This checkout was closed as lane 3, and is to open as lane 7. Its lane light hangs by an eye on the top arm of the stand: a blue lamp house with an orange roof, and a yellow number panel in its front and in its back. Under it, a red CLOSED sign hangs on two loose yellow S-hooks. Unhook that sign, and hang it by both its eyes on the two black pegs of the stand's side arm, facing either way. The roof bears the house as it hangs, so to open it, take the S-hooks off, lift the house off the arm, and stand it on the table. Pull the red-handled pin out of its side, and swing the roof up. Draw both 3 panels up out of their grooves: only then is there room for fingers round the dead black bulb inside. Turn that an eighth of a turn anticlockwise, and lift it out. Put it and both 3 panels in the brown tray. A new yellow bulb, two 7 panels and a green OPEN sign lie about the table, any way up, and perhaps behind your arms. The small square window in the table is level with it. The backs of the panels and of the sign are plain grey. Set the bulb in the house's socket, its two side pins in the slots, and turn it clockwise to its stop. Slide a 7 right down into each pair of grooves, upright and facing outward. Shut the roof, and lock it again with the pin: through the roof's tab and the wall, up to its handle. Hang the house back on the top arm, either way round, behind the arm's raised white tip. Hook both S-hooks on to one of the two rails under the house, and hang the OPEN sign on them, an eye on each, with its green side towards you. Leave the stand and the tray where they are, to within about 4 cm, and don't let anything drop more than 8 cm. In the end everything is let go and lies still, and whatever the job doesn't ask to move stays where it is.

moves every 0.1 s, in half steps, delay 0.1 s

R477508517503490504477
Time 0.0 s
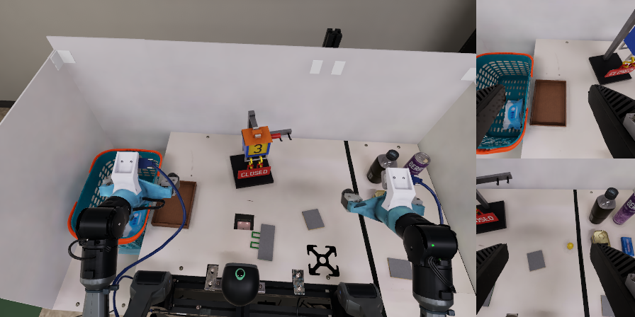C555 R586661329504568573600501493096 L444658345505563577600500493097

R454516537507478508477
R442520546511474510488
R432518552514470512500
R429518553516472513500
R430516551516472513500
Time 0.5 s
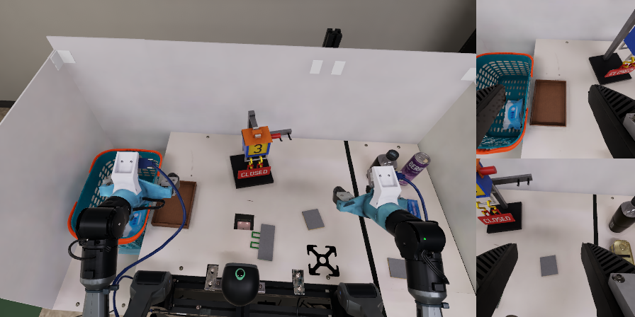C555 R577666335490565576600507507074 L444658345505563577600500493097

R428518550517476516500
R428522550518478516500
R427524549521478520500
R450514535515486515500
R454512539515492515500
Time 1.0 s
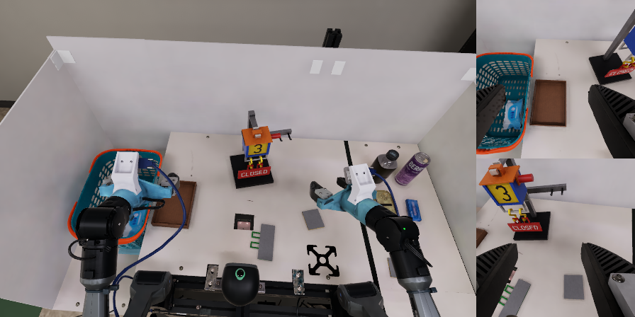C555 R562672344470555578595517525074 L444658345505563577600500493097

R451518546516494517500
R443526556518494521500
R462518543512498515500
R469518547511504513500
R468528553511508510500
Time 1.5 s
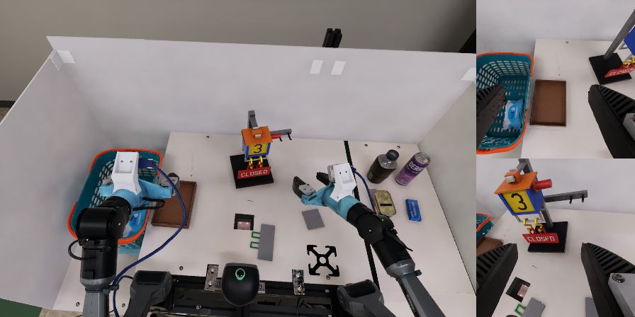C555 R552678353460545580591526531074 L444658345505563577600500493097

R468528553512508511500
R469538554510512507500
R471546555510516503500
R476540550509516500500
R469538547509516496500
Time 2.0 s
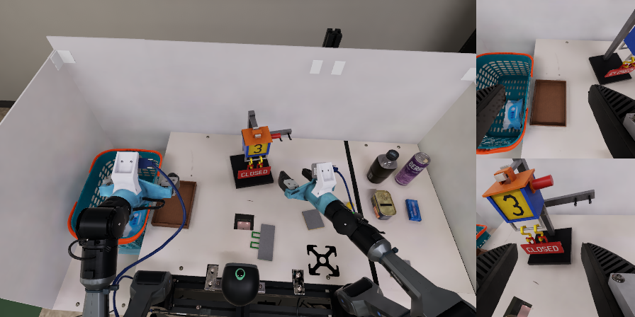C555 R544687363463539584592529527074 L444658345505563577600500493097

R456536545511514492500
R449538545512514490500
R466520534511510492500
R464520526515510490500
R456526520515510488500
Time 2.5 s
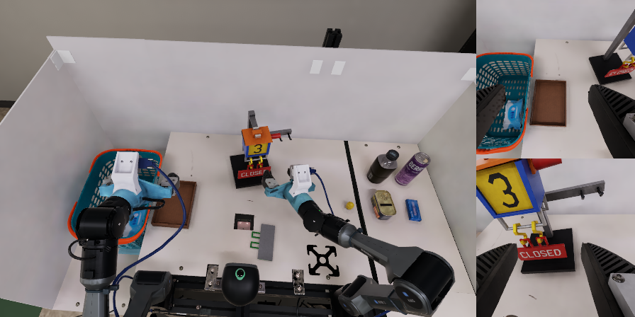C555 R534697370471538588595523522074 L444658345505563577600500493097

R450532517516510486500
R459524513514510487500
R469516508515508488500
R474512502515508490500
R478510500515506490500
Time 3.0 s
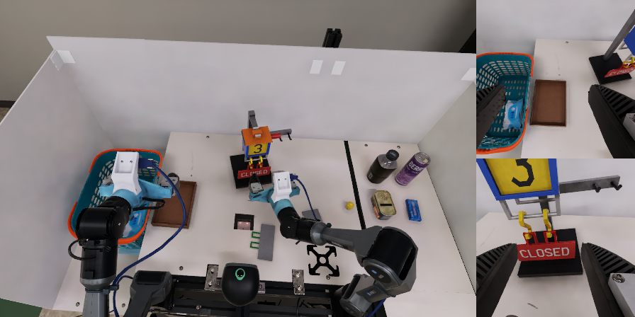C555 R526705371479534592598512518074 L444658345505563577600500493097

R482506500512506490500
R487502500511504492500
R488500501510504494500
R488500501510504494500
R488500501508504493500
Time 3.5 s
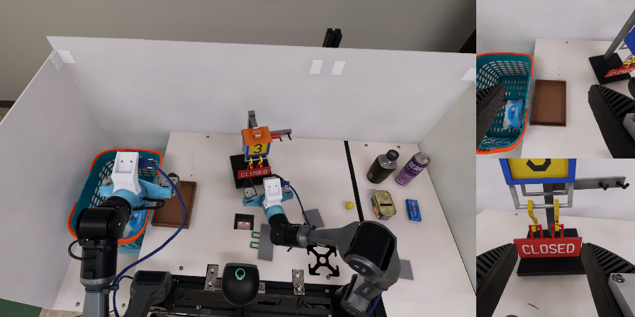C555 R522708370482530594598505517074 L444658345505563577600500493097

R489500499508504493500
R493498501507502495500
R496494503506502497500
R498492504
R498490504
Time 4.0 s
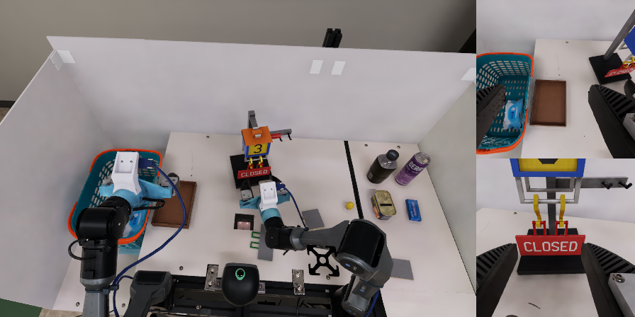C555 R520710370484528595599502516074 L444658345505563577600500493097

R498490504
R499492502
R501494503
R499496502
hold
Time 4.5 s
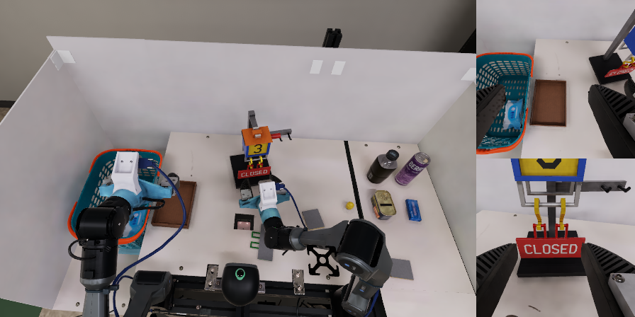C555 R520709370485526595599501515074 L444658345505563577600500493097

hold
hold
hold
R497506523
R494510546501500503500
R494508542
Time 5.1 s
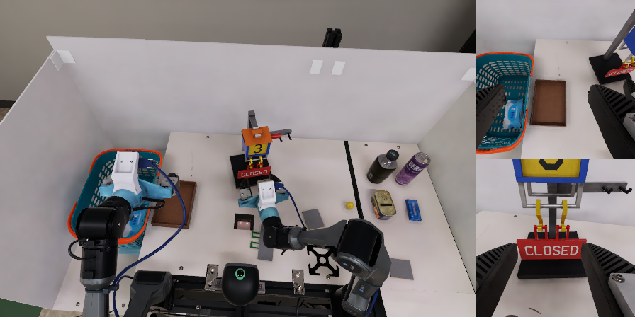C555 R519709372485526596599501515074 L444658345505563577600500493097

R493510544
R490512540
R492514541
R495512527
R495510522
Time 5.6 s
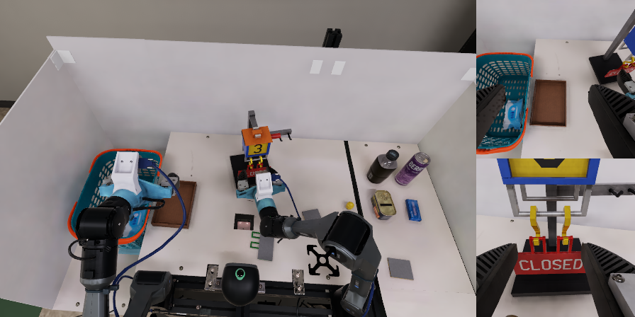C555 R518711380486525596599501515074 L444658345505563577600500493097

R496508520
R495508522
R496508520
R496508516
R498506517499498502500
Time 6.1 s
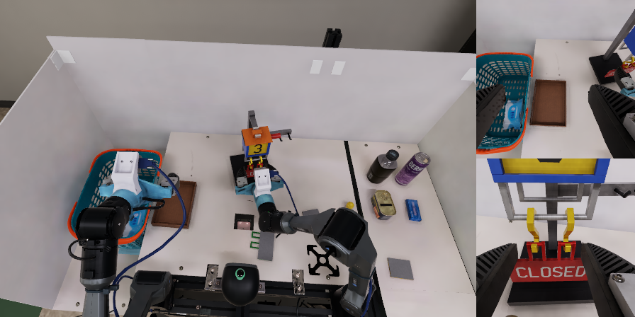C555 R517712384485525596599501515074 L444658345505563577600500493097

R497506519
R497506514
R498504508
R500504504
R501504503497498501460
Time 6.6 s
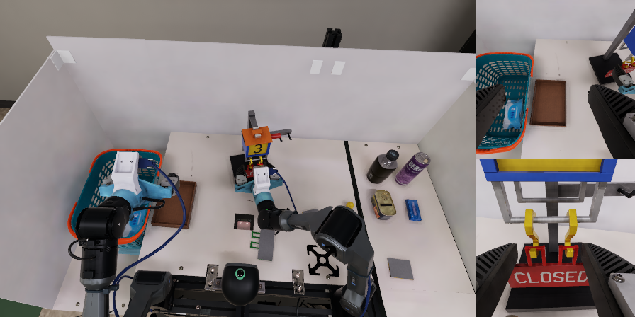C555 R517712386485524596599502515074 L444658345505563577600500493097

R501504503497498501460
R501504503497498501460
R499504502497500501460
R500502500499500502460
R500502500500500500460
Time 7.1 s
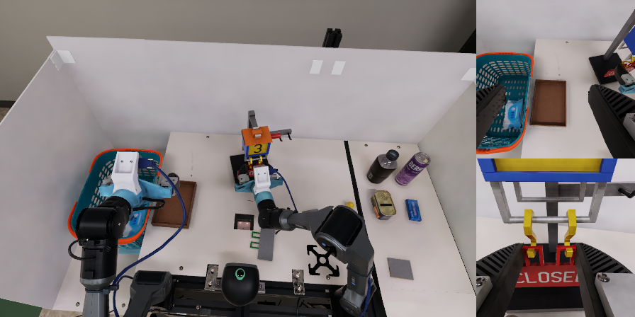C555 R517712387485525596599502515057 L444658345505563577600500493097

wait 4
R502492496
R502482492498500499490
R503472490
R504464488499498497490
R503470490
R501480494
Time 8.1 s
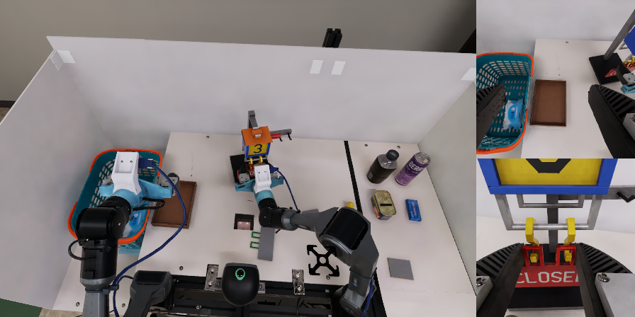C555 R517710386484526595599502516057 L444658345505563577600500493097

R500488496
R500490496
R502488496
R502488496
R502490496
R501492498
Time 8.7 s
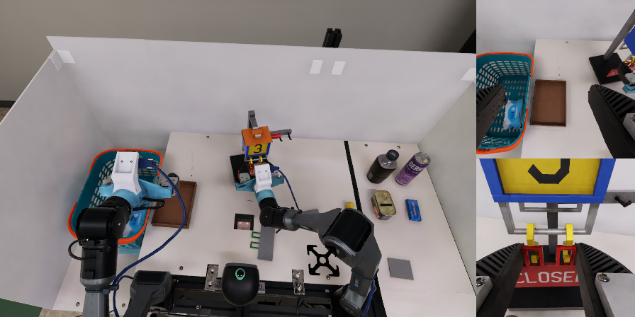C555 R518709386484526595599501516057 L444658345505563577600500493097

R500494500
R500496500
hold
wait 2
R500498491
R501496485
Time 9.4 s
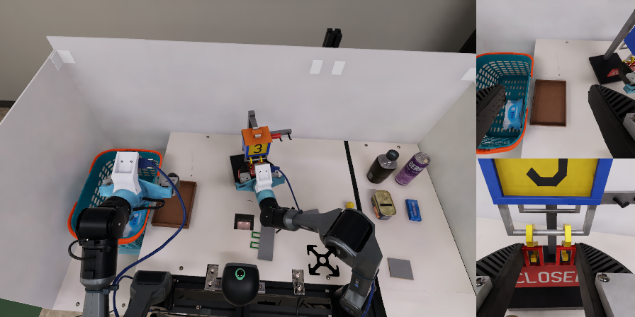C555 R518708385484526595599501516057 L444658345505563577600500493097

R502498483
R504498484
R507500483
R507500483
R505500487
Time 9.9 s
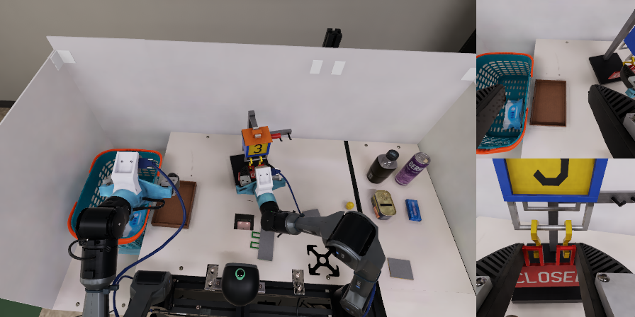C555 R518708382484526595599501517057 L444658345505563577600500493097

R504500493
R504500497
hold
hold
hold
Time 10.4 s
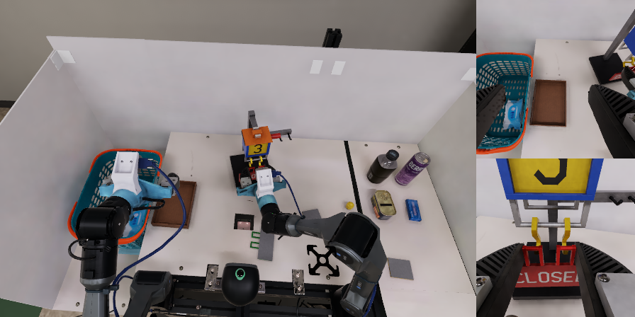C555 R518707381484526595599501516057 L444658345505563577600500493097

hold
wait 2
R508500481497500501490
R512498464496500503490
R534486457495496509490
R554474461493492514490
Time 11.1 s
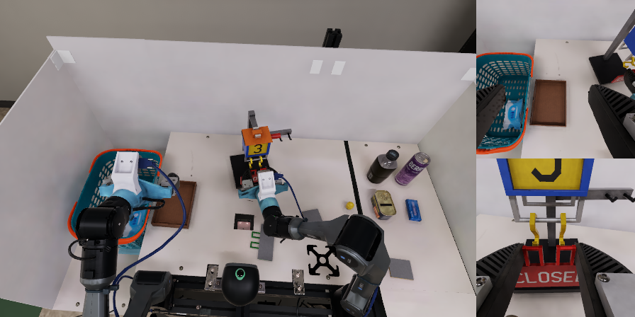C555 R520707377484527595599501516057 L444658345505563577600500493097

R554474470492490516490
R561482478492488511490
R566488478492486507490
R559494482494488503490
R563502492496488495490
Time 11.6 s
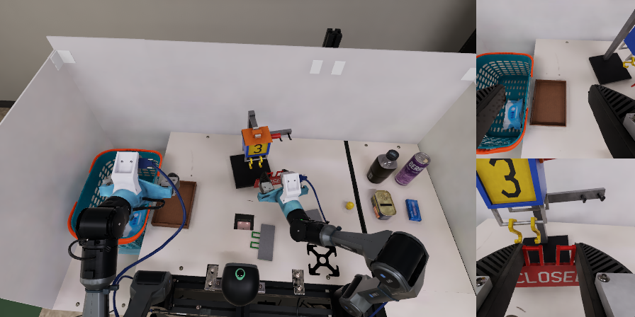C555 R534701371476528593597512521057 L444658345505563577600500493097

R571508503498490487490
R564512507499492486490
R558512519499494486490
R555512533499498486490
R534502556501504489490
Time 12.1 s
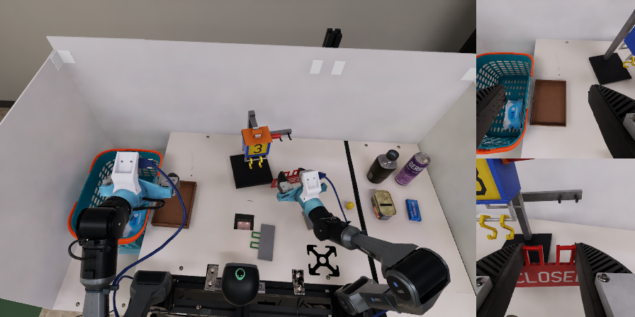C555 R548702372475530592597507524057 L444658345505563577600500493097

R511496574504508493490
R498490580505508494490
R497490582507510495490
R499492579506512497490
R499494570505512498490
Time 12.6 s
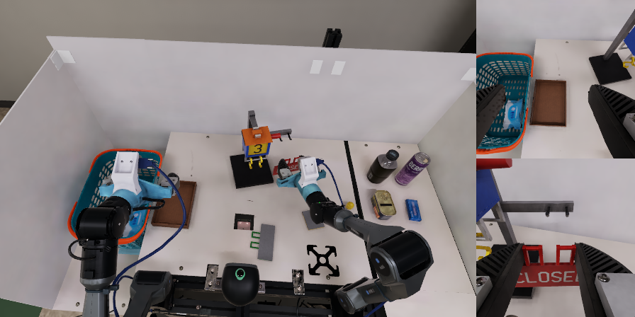C555 R549701386479528594598503521057 L444658345505563577600500493097

R499496558505510498490
R499496540504506497490
R498498533
R498498530
R498500530
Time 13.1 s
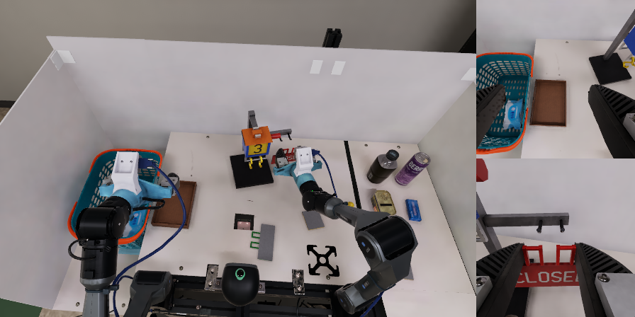C555 R549700395484526595599502516057 L444658345505563577600500493097

R497502528
R499506524
R501506523
R501508523
R502508522
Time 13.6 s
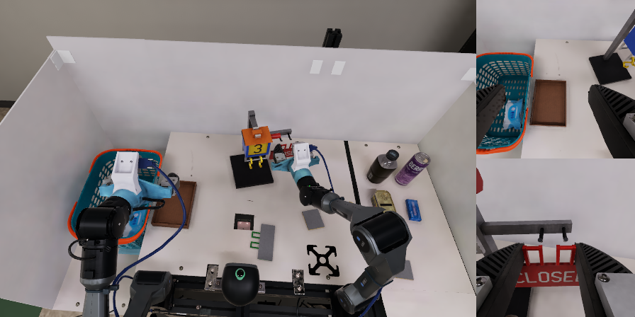C555 R547699400484525596599503515057 L444658345505563577600500493097

R503508515
R503508511
R503506508
R501506507
R502506505
R502506505
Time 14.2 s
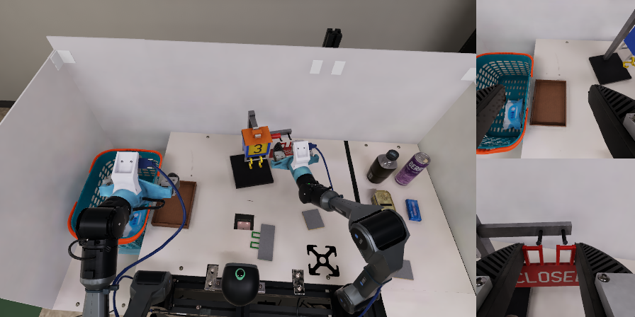C555 R547699401485525596599503515057 L444658345505563577600500493097

R502506505
R501504503
hold
hold
hold
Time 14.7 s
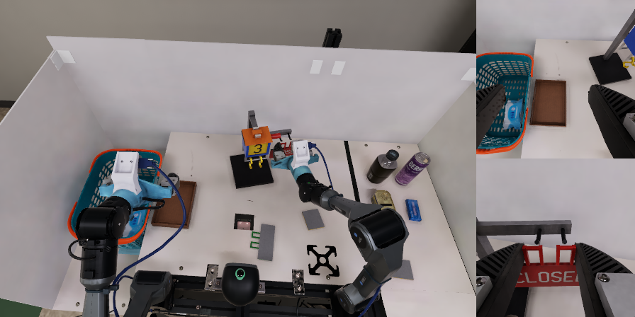C555 R548700402485526595599501516057 L444658345505563577600500493097

R499498511503502499490
R500496522502504496490
R499496529502504496490
R499496529
R499500529
R499502529
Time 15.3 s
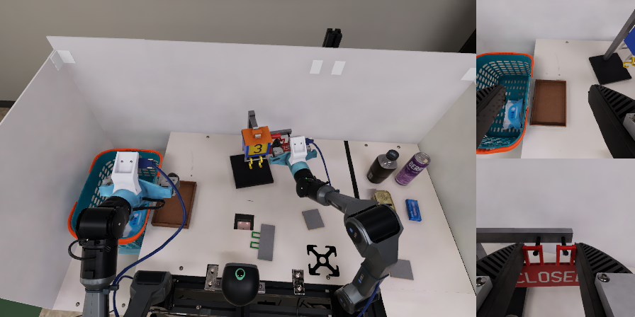C555 R547700407486525596599498515057 L444658345505563577600500493097

R500508525
R501510519
R500516513
R500518509
R500510504
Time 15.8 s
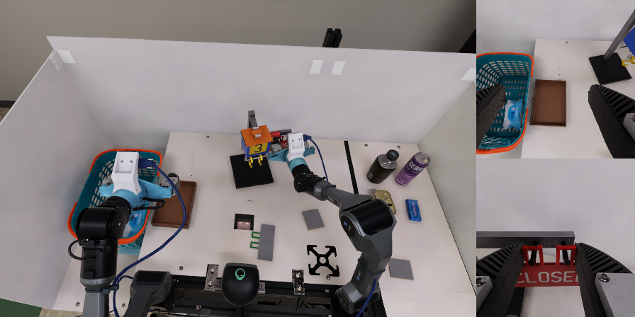C555 R546702411487527595599498514057 L444658345505563577600500493097

hold
R501500503504502502520
R502500501504502502520
R502498501501502503517
hold
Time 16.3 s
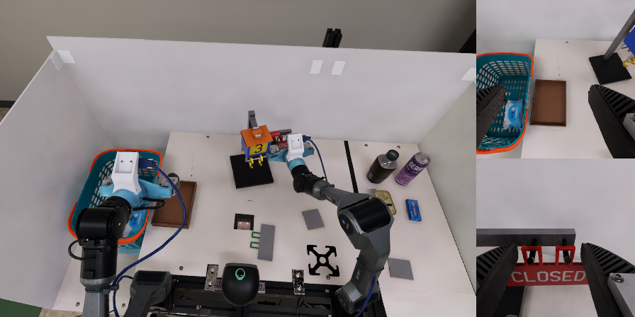C555 R546703412487526596599498514074 L444658345505563577600500493097

hold
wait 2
R501496485
R503494472
R504492462
R505490460
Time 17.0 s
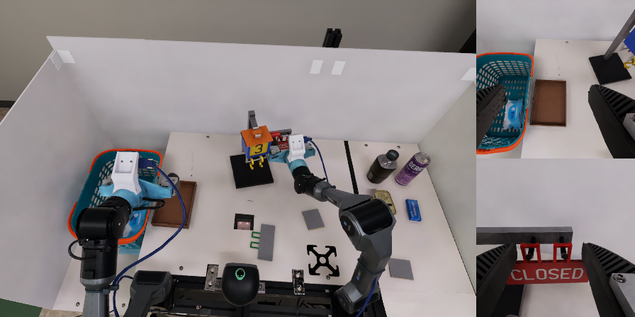C555 R548703410487526596599499513076 L444658345505563577600500493097

R502490467
R500490470
R500492475
R500494475
R500494478
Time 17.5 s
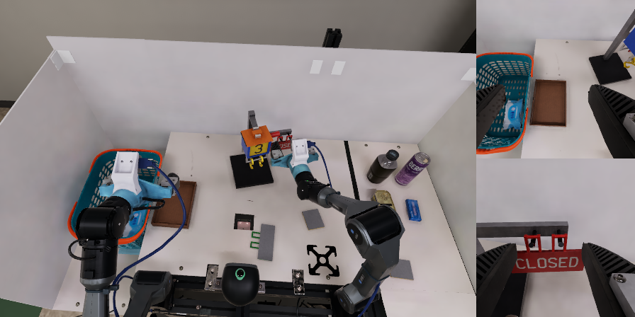C555 R549701404488526596599500513076 L444658345505563577600500493097

R500494478
R500494478
R498494483
R498496487
R497498492
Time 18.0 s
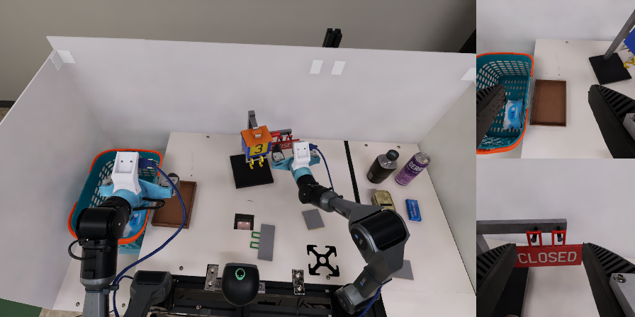C555 R549700401488526596599500513076 L444658345505563577600500493097

R498498495
R498498495
R498498495
R497498496
hold
hold
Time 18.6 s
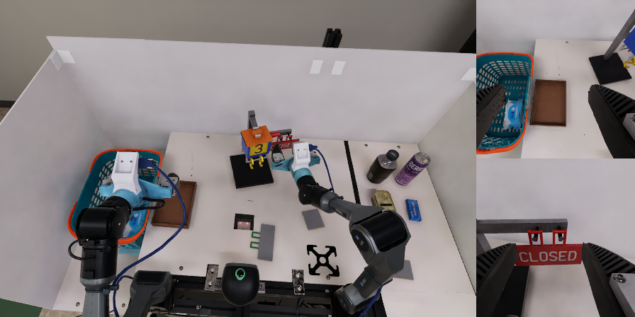C555 R549700400487526596599499513076 L444658345505563577600500493097

hold
hold
R493504469501502503460
R488508442503504508460
R484512424503506511460
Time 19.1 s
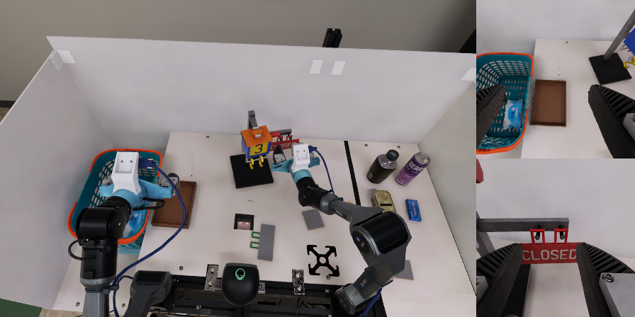C555 R548700397487525596599500513052 L444658345505563577600500493097

R480514422502504513474
R477516423502504513487
R480514435502504510500
R465516446500500509500
R450518453498496508500
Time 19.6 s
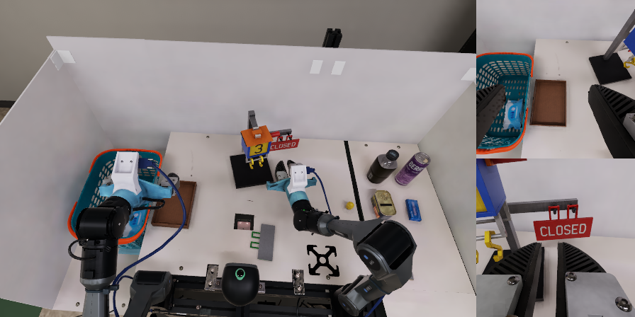C555 R543703381488523597599506511018 L444658345505563577600500493097

R438520454499492506500
R438522458498492504500
R446524465497494501500
R456524472
R464520479498498499500
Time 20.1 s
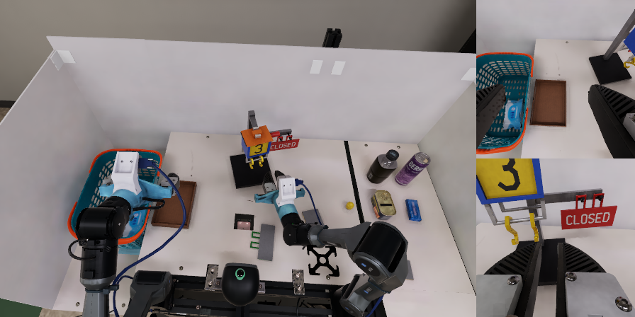C555 R531705372482522596598509516018 L444658345505563577600500493097

R479514489
R484504505502500496500
R484500517503502495500
R485498519503504495500
R485500519503504495500
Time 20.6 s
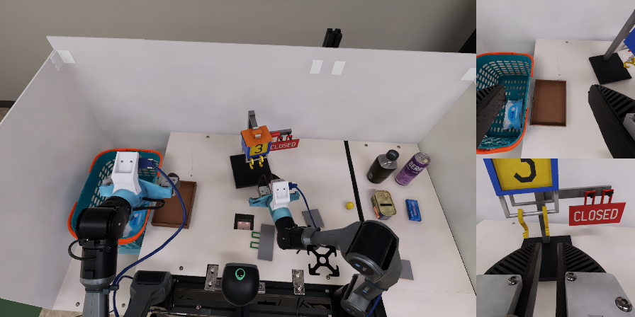C555 R527706371482522596598508516018 L444658345505563577600500493097

R486500518501502494500
R486500518501502494500
R485500515501502494500
R489504512
R492506507
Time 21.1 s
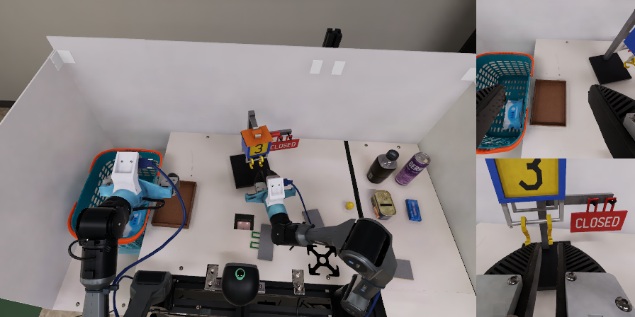C555 R525705374485520597599504514018 L444658345505563577600500493097

R494508503
R494508503
R494508503
R494508503
R496506503
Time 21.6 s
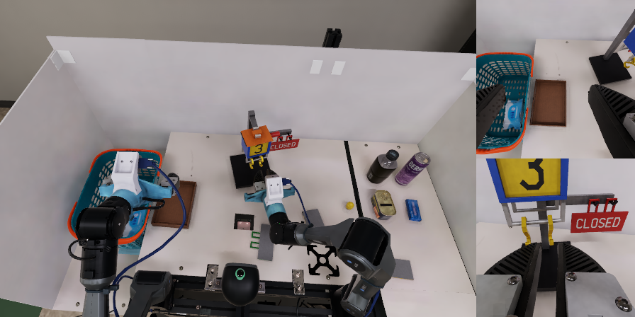C555 R525705375486520597599503514018 L444658345505563577600500493097

R497504501
hold
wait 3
R499502520499490497500
R498504533499482497500
R497506539497478496500
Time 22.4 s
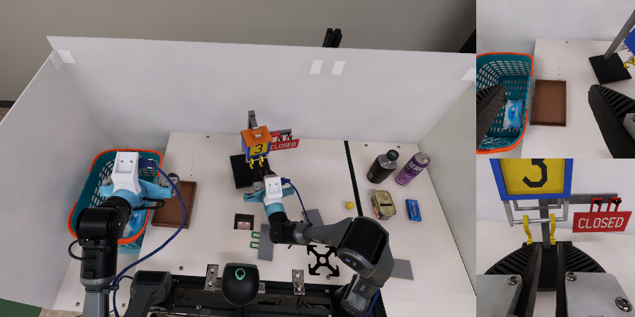C555 R524706376483521596599502517018 L444658345505563577600500493097

R497506528496484498500
R494508524498490499500
R495508522498494499500
R498506521
R499506520
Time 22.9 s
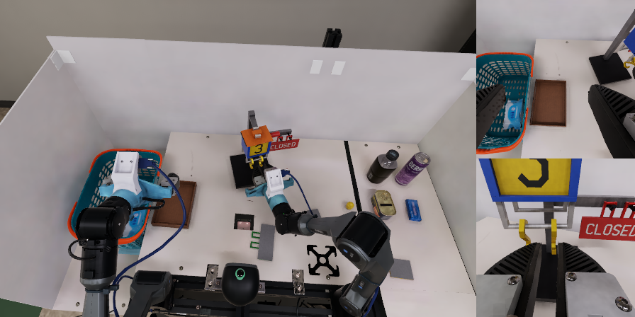C555 R523707382475522594597501526018 L444658345505563577600500493097

R501504514
R501504514
R501504516
R500504518
R501504512
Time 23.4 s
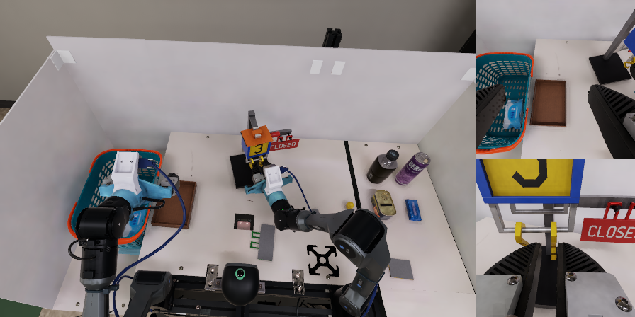C555 R522708385474522594597501526018 L444658345505563577600500493097

R503504506
R504502505500498500482
R503500504500498500482
R504502502498500499495
R504502502498500499495
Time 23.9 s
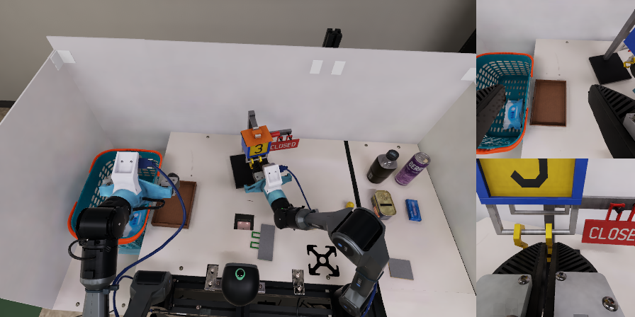C555 R522708386474522594596501527005 L444658345505563577600500493097

R504502502498500499495
R504502500
R504500500
R503500499
hold
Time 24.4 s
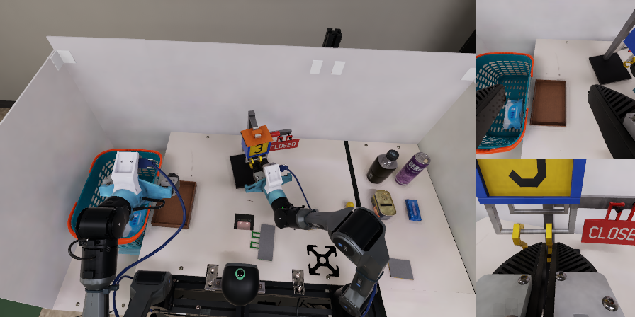C555 R522708386474523594596501527005 L444658345505563577600500493097

hold
hold
hold
R502494496
R502486492
R504478488
